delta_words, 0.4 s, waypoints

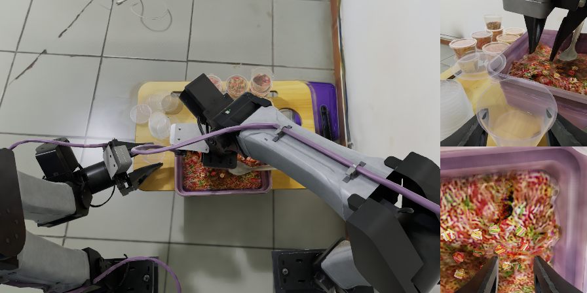R -3 647 200, -17 98 13, 6 -12 99, 28. L -137 651 184, 89 15 43, 44 -1 -90, 45. Camera 727, 2 95 30, 100 -2 0

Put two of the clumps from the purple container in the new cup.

R right 12 down 9 near 1 tipnear 1 tipright 3 open 1 L right 0 tipaway 0 close 2
